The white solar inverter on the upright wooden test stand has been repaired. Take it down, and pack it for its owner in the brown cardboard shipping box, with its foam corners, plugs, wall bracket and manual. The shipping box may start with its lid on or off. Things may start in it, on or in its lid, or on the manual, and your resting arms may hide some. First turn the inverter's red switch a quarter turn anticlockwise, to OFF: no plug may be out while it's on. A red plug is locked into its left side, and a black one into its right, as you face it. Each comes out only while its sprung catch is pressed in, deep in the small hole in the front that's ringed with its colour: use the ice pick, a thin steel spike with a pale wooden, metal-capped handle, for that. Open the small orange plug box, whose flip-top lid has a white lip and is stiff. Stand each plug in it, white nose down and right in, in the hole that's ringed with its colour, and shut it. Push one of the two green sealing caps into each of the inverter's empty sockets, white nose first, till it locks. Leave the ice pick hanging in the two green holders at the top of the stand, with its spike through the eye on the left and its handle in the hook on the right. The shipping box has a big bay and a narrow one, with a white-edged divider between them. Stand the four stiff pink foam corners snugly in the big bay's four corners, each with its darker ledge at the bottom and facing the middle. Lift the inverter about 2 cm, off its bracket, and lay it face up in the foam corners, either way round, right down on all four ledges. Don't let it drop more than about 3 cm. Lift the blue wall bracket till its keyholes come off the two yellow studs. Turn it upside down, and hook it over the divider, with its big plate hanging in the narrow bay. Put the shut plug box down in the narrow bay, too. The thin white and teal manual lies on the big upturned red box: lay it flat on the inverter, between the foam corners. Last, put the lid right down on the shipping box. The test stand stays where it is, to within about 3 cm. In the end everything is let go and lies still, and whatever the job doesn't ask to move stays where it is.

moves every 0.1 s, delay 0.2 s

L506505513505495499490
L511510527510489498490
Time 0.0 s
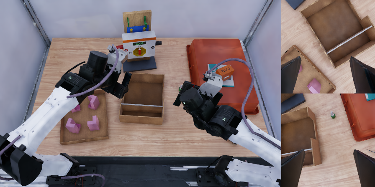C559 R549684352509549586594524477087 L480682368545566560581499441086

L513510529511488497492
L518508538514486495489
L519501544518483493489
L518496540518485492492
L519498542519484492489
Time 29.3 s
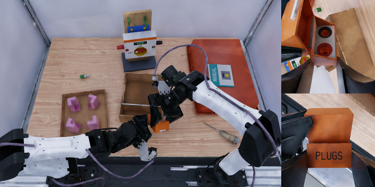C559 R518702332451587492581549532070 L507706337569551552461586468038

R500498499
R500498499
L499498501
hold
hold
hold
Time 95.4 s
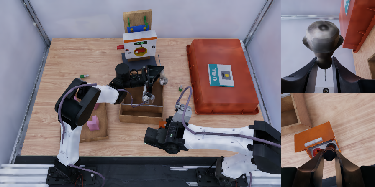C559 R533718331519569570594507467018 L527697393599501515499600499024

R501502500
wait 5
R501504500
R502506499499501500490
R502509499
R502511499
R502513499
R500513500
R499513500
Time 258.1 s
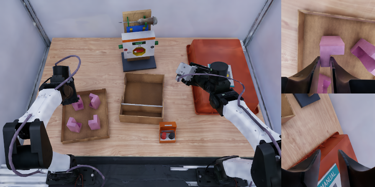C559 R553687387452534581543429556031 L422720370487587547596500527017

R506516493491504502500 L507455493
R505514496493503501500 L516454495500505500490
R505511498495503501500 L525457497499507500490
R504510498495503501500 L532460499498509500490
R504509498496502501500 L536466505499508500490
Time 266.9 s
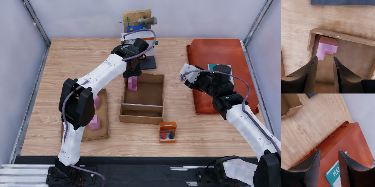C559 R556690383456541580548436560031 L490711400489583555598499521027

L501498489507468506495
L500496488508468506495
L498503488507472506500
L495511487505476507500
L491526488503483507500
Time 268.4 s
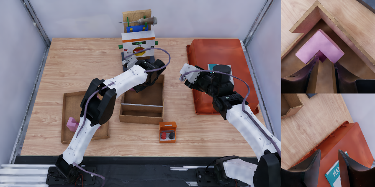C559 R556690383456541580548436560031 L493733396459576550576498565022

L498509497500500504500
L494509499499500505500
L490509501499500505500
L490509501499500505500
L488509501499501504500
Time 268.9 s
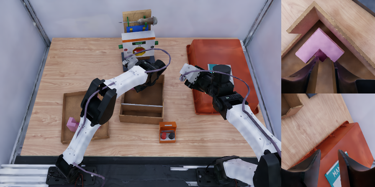C559 R556690383456541580548436560031 L494733397459575552576497565022

L487508502499500504500
L485508503498500504500
L486501505499500503500
L488499506499501503500
L489499504498501503500
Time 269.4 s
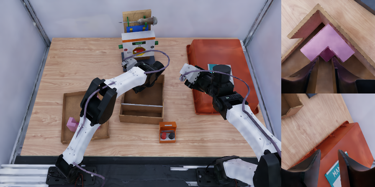C559 R556690383456541580548436559031 L491735398458574552575497566022

L491498502498502503500
L493498501498501503500
L494498500499501503500
L494498499499501503500
L495498499499501502500
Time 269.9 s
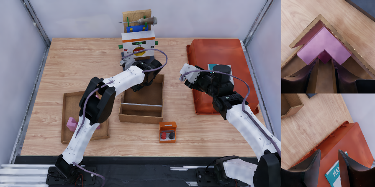C559 R556690383456541580548436559031 L490735400457574552575498566022

L495498499499501502500
L495497499
L496497499
L496497499
L497497499
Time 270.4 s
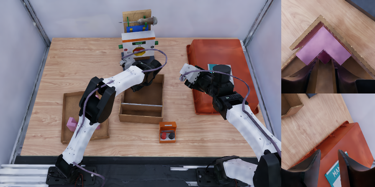C559 R556690383456541580548436559031 L489736400457574551576499565022

L498496499
L499495500
L500495500
L500495500
L504494496500501500500
L508493492
L511479489500502500500
L512465488500502500500
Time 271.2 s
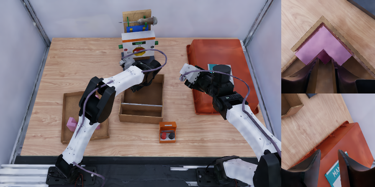C559 R556690383456541580548436559031 L488736399457574551576500565022

L513442488
L513421492502502497500
L497431486500505496500
L479451477496509497500
L466475470492512498500
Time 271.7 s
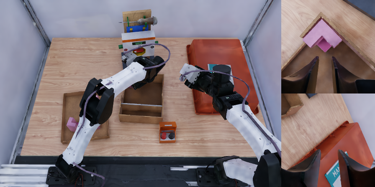C559 R556690383456541580548436559031 L491721398458574552578500563022

L467489473490515497507
L471497480491516494507
L474501481491518493505
L488500488493515493500
L490497489494516492500
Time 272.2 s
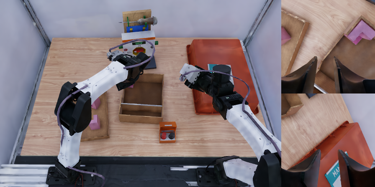C559 R556690383456541580548436559031 L473714384462580547585510551029

L489497489494517492500
L479502480491519493500
L485498486494515493500
L486496488495516493508
L487498486494517493508
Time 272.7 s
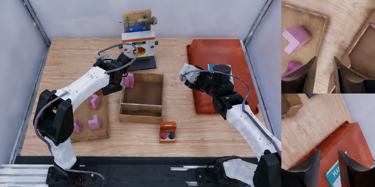C559 R556690383456541580548436559031 L461713376472586543592511537029

L479502480491519493506
L485500486493515493500
L485498486494516493505
L485499484493518493505
L478502478491520493500
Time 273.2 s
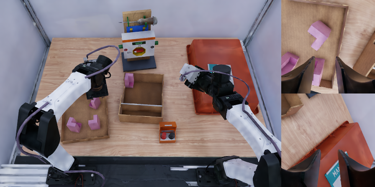C559 R556690383456541580548436559031 L450711370481590540597510523037

L484501484493516494500
L484500482492518494500
L484501480491519494500
L477503475489520493500
L482502479491516494500
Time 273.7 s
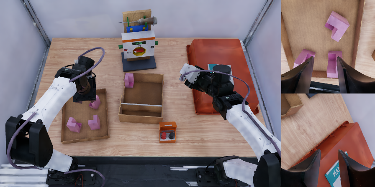C559 R556690383456541580548436559031 L440711363489593534599509507041

L484501479491518493500
L487502480491519493500
L485503479491518493500
L486502481492516493500
L494501486494514493500
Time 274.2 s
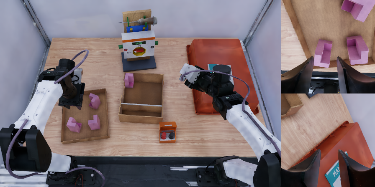C559 R556690383456541580548436559031 L427710355495597525599507493041

L501507491495512493500
L506511495497509494500
L507514497498507494500
L507513499499505494500
L507511503501503494500
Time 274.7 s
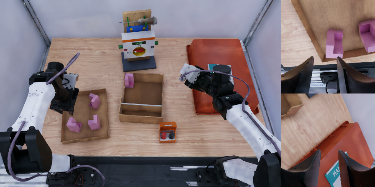C559 R556690383456541580548436559031 L423712349498598518598505482041

L507510506502503494500
L507510507503503494500
L507509508503502494500
L508506508503502494500
L509503509503502494500
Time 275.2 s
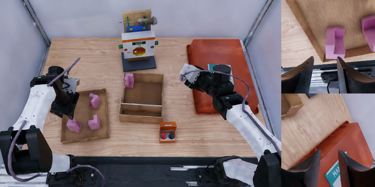C559 R556690383456541580548436559031 L422716347499599516598504480041

L509502509503502494500
L509502508503502494500
L509502508503501494500
L508502507502501495500
L506502505501501496500
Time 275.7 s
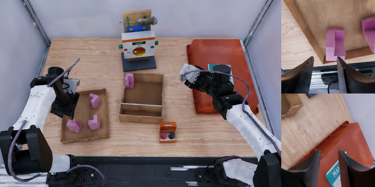C559 R556690383456541580548436559031 L423716348501598517598503479041

L503501503
L502501501
hold
hold
hold
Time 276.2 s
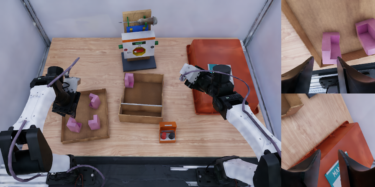C559 R556690383456541580548436559031 L424716350505598519598499478041

hold
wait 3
L500507500
L500514499
L501521498501499501500
L501526497
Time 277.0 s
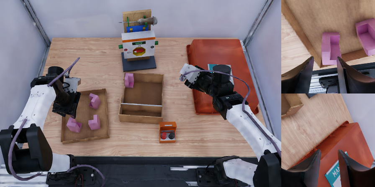C559 R556690383456541580548436559031 L424717350505598519598499478041

L501522500
L499516503
L499509504503499501500
L500506503
L500504501501499500460
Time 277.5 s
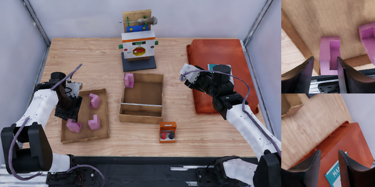C559 R556690383456541580548436559031 L424724349505598519598499478041

L500503500501499500460
L500503499500499500472
L500503499500499500483
L500503499500499500483
L500503499500499500483
